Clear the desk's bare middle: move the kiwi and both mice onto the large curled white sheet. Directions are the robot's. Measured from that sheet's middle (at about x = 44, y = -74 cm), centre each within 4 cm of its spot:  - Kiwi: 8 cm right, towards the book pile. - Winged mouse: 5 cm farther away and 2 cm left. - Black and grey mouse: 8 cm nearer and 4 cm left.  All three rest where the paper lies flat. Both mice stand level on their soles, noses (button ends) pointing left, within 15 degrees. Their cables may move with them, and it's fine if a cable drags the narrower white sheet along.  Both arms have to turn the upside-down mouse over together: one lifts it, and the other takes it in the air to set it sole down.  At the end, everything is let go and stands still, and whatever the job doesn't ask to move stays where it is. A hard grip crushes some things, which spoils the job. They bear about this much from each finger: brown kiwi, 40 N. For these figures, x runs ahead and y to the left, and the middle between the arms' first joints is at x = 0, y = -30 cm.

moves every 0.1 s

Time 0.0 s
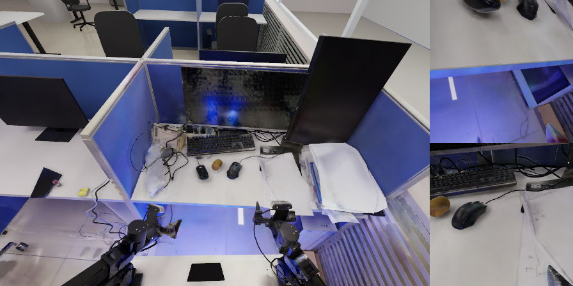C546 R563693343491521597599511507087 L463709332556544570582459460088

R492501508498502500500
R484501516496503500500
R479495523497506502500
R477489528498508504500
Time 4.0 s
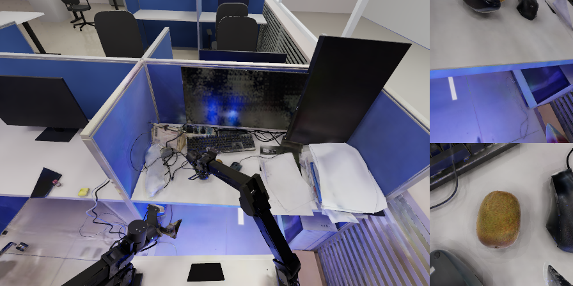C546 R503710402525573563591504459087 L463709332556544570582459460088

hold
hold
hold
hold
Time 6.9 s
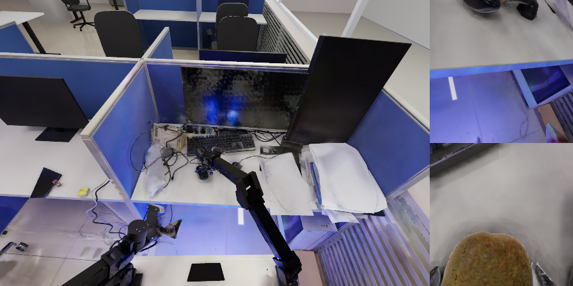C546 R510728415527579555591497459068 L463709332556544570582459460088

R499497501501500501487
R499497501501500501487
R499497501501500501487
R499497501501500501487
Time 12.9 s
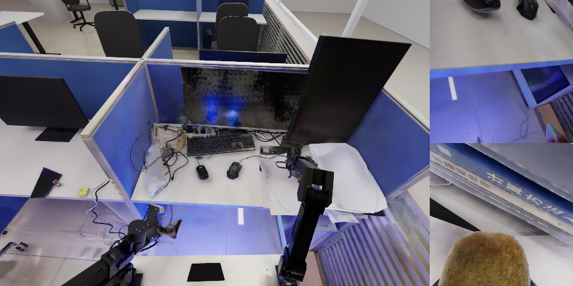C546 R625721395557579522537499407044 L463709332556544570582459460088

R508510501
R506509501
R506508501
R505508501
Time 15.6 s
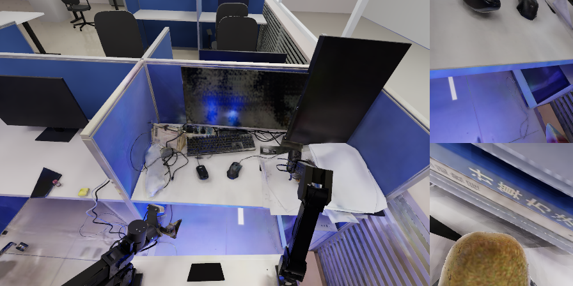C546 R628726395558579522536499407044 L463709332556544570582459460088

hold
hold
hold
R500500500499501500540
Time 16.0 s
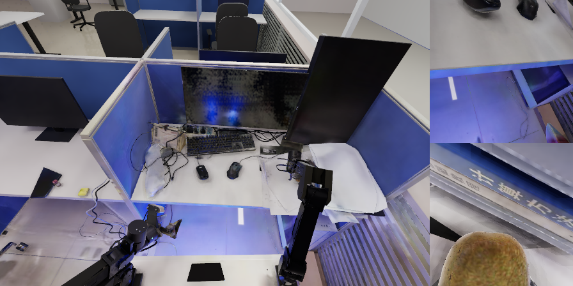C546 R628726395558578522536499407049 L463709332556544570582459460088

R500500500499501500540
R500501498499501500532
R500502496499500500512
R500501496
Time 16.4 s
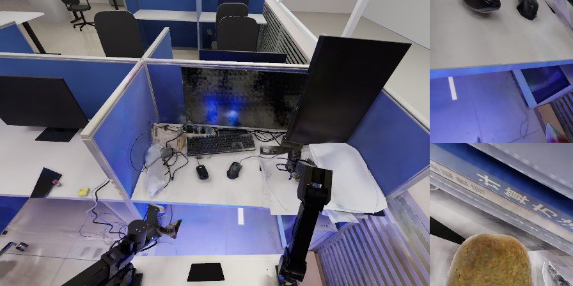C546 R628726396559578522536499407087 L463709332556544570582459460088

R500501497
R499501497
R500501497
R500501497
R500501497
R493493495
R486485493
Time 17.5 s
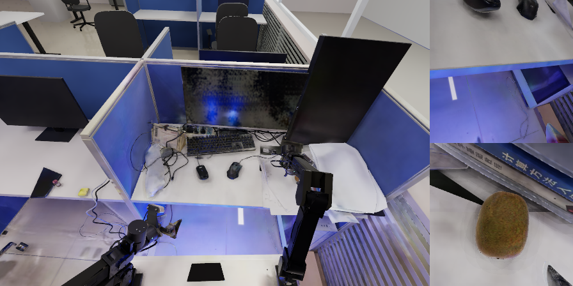C546 R613712393556579524542498409087 L463709332556544570582459460088

R456475494497494502500
R462481496497494503500
R466485497497495503500
R477491497498497502500
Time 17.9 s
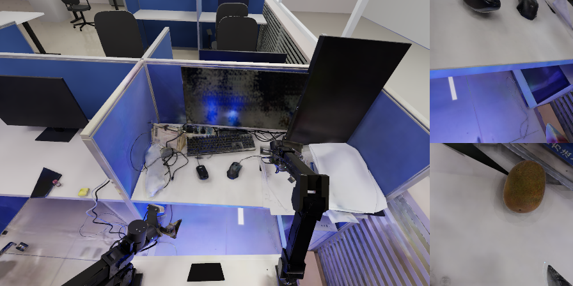C546 R599705393552581527550497413087 L463709332556544570582459460088

R475493500498496503500
R469494502497494503500
R461494504497492504500
R473500500497494504500
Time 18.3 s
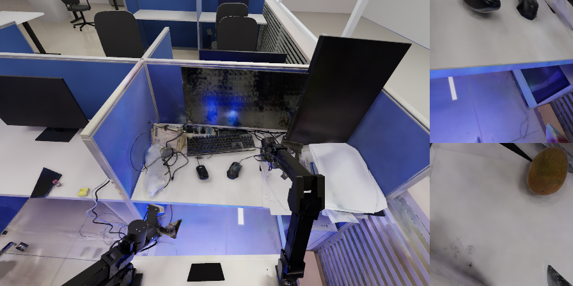C546 R588702395548583530557497418087 L463709332556544570582459460088

R475502500496495504500
R469502503496493504500
R459502505496491504500
R472503502497494503500
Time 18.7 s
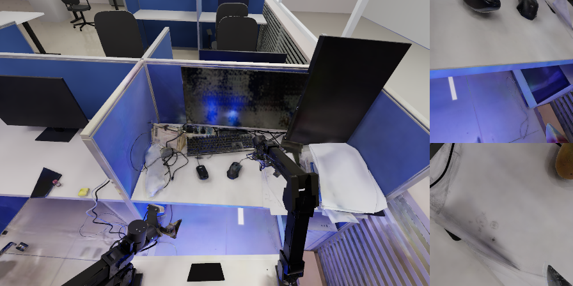C546 R577702397542585531564496423087 L463709332556544570582459460088

R475504502497495503500
R470504503496493504500
R460505504496491504500
R472504501496494503500
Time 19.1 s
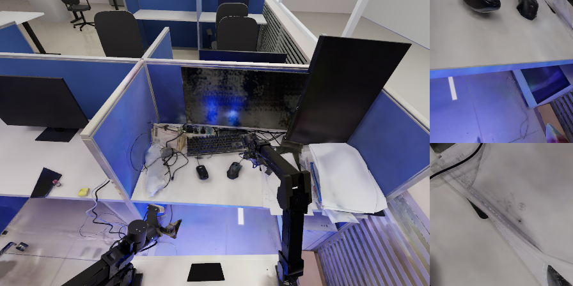C546 R565703399537587533571497429087 L463709332556544570582459460088

R474505500496494503500
R470506501496493503500
R460507503496491504500
R472506500496494503500
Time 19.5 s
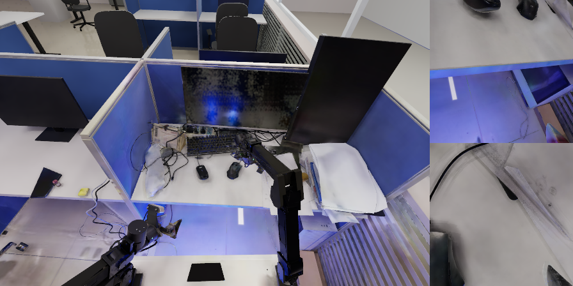C546 R554704401531589534577497436087 L463709332556544570582459460088

R475506499496495503500
R471507500496494503500
R465508500496493503500
R476507498496495503500
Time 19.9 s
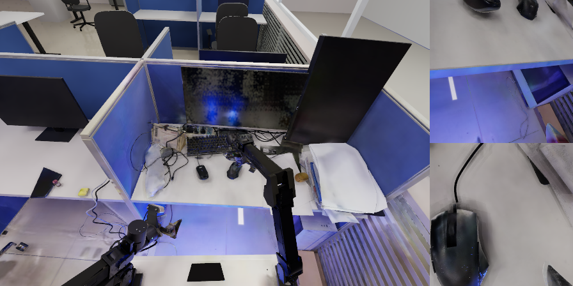C546 R543706402527590534581498442087 L463709332556544570582459460088

R483506498497496502500
R484505499497496502500
R482506498497496502500
R483505497497496502500
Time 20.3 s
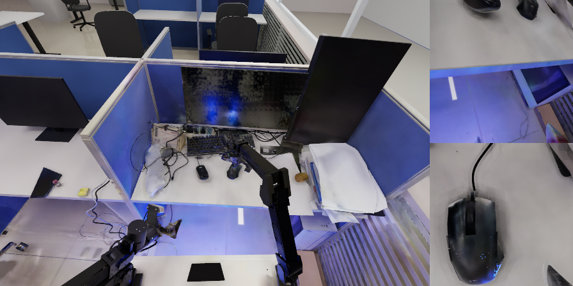C546 R538708403524591534584498445087 L463709332556544570582459460088

R488504497497497501500
R491504497498498501500
R491504497498498501500
R491504497498498502500
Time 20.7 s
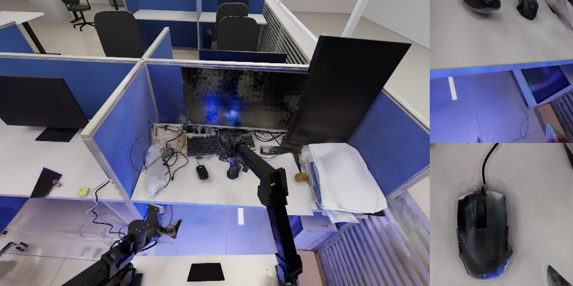C546 R535709403523591534585498447087 L463709332556544570582459460088

R491504497497498502500
R490503498498498502500
R493503497
R495503496
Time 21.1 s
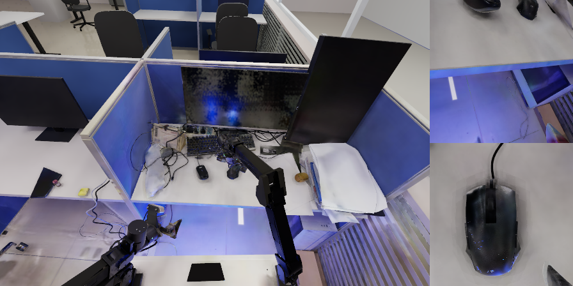C546 R532709403521592533586499449087 L463709332556544570582459460088

R498502497
R498502497
R498502497
R498502497
R498502497
R498502497
R498502497
R498502497
R499501498
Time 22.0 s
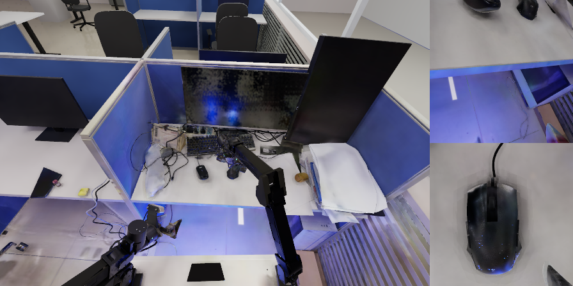C546 R532709403520592533586499449087 L463709332556544570582459460088

R500501498
hold
hold
R502506502496500501500
R503510505493499503500
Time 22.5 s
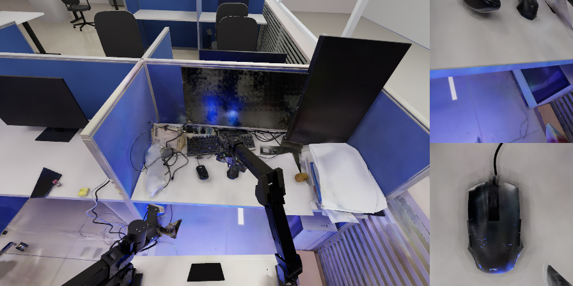C546 R531711403519593531586499450087 L463709332556544570582459460088

R506521508490499505500
R507524508489499506500
R506519505492499504500
R503516502494499503500
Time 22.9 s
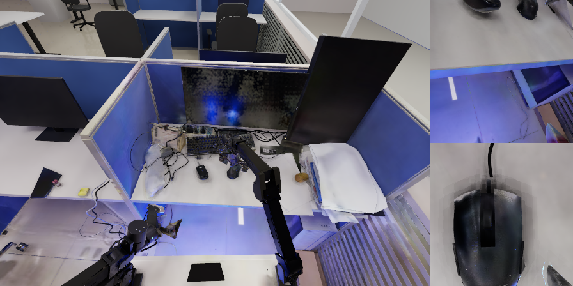C546 R534719406514597520586498450087 L463709332556544570582459460088

R500513503496498503500
R502514503496499502500
R503511502496500502500
R502508501497500501500
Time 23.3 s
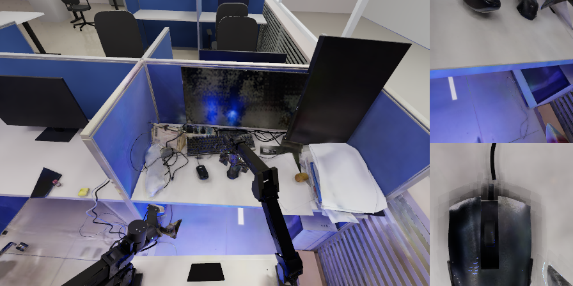C546 R534724408511598516587498450087 L463709332556544570582459460088

R501506501
R501506501499499501500
R501507501498499501500
R502508502
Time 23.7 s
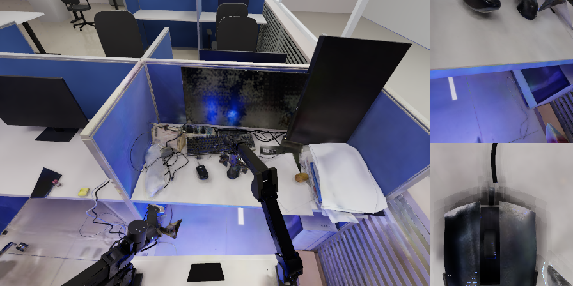C546 R535726408510598514587498451087 L463709332556544570582459460088

R502506500
R501503500
hold
hold
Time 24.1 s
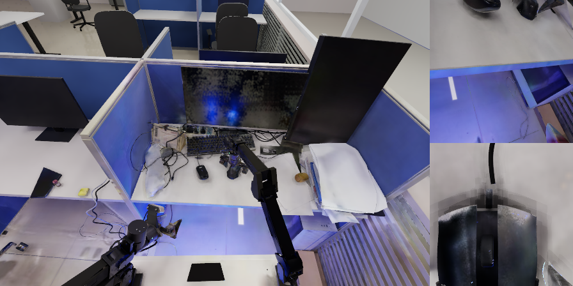C546 R535728408510599513587498451087 L463709332556544570582459460088

hold
R500500501500500501460
R500500500500500501460
R500500500500500501460
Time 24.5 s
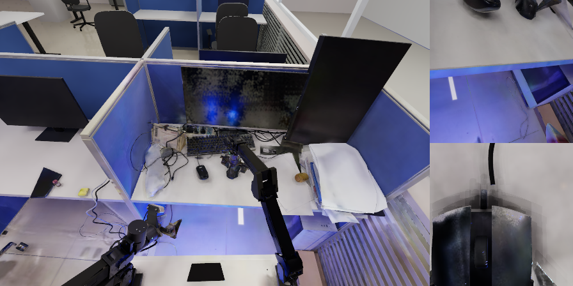C546 R535728408510599513587498451068 L463709332556544570582459460088

R500500500500500501463
R499500500500500501463
R499500500500500501463
hold
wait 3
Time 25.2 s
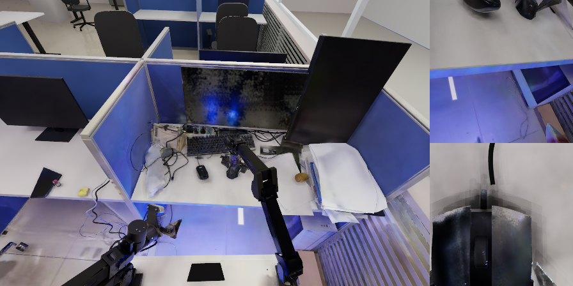C546 R535728408510599513587498451068 L463709332556544570582459460088

R500489497500498500490 L502499503499499501500
R501479494500495500490 L503498506499498501500
R506468489500489500490 L505493510499496501500
R511460488501484500490 L507490513499494501500
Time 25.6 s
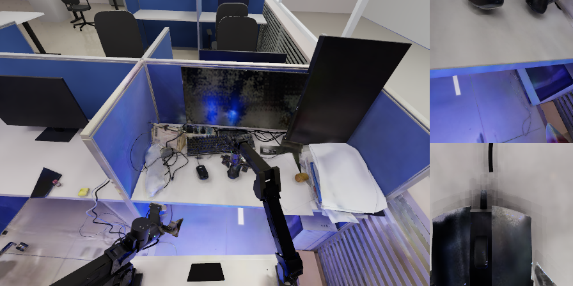C546 R536721405507599513591499459068 L464709333553548570584461463088

R510472493501488499490 L505492510500496500500
R514479493501486499490 L504492512500495501500
R518481489500481499490 L507492514498493502500
R522477490501478499490 L510490519498491503500
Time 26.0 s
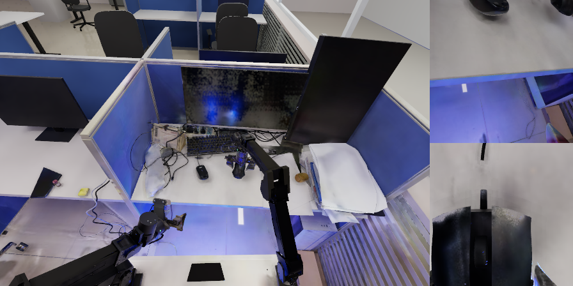C546 R542714401504599513598499478068 L467707338547552571588463470088

R524478493503477499490 L511490521497490503500
R524485492502477499490 L511490522497490503500
R523487492502476500490 L510492522496490503500
R524488493502476500490 L509495520495490504500
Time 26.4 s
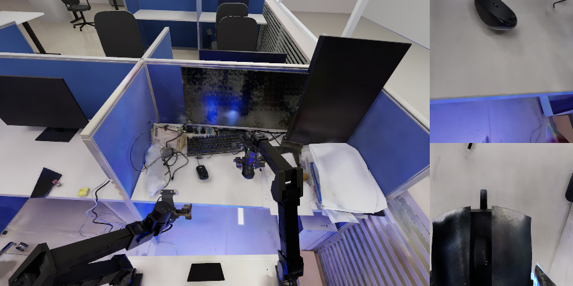C546 R552709397500599514600499506068 L472703346536558573592466481088

R524489493502476499490 L509496520495490505500
R524491495502476499490 L509497520495490505500
R523491496502476500490 L509498520495490505500
R523492497502476500490 L509499519495490505500
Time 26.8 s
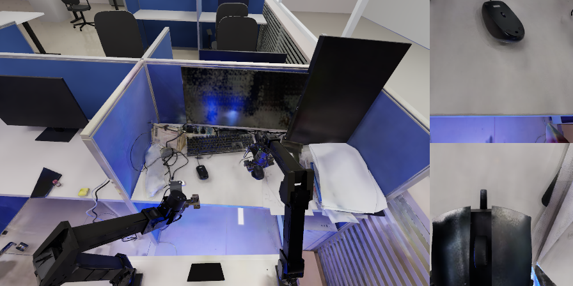C546 R561707395495599514594500534068 L477702354525564573595471493088

R522493497501476500490 L508499519496490505500
R522495498501476500490 L508500519496489506500
R522495497501476500490 L508500519495489506500
R522495499501476500490 L508501518495490506500
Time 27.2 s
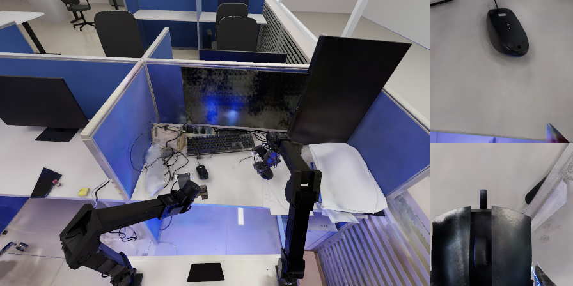C546 R571706394491599513581500559068 L482702362512569571597477506088

R521496500501476500490 L507502518495490505500
R521500502500476500490 L507503518495490506500
R521502502499476500490 L507504518496490506500
R520503503499476500490 L506505518496489506500
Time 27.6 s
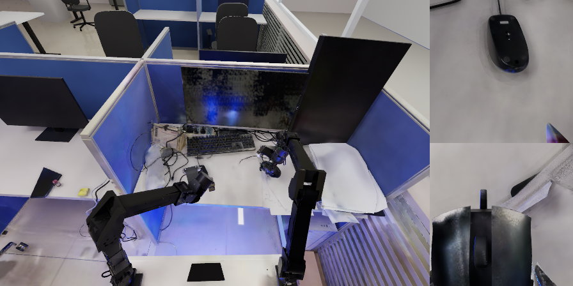C546 R580707396488599510561499579068 L487703370500574567597483518088

R519503503500475500490 L506506517495489506500
R519504503500475500490 L505506516495490506500
R520505504499476500490 L504506515496491506500
R520508505499476501490 L502506514497491506500
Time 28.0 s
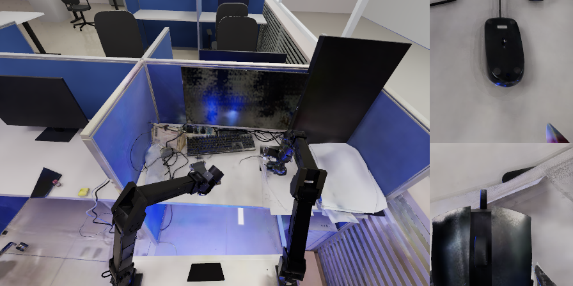C546 R589709399486599507536499593068 L492706376490577562595489529088

R519511504499476501490 L502506513497492506500
R518515503499477501490 L501506512497492506500
R517517504499478501490 L500506510497493505500
R510512501499485501490 L496503505498495504500
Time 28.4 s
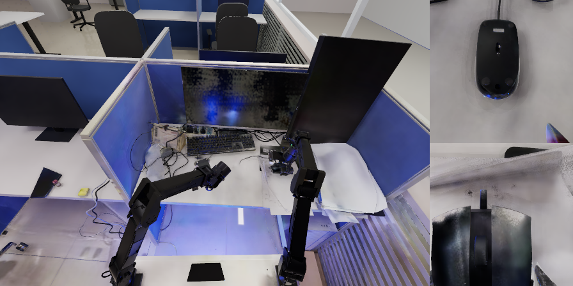C546 R597715401484599503510499599068 L495709381482579558593495536088

R505512500499490501490 L495501503499496504500
R503511501499492501490 L496500504500497503500
R504514501499493501490 L497501504500497503500
R504512500499494501490 L496500503500497503500
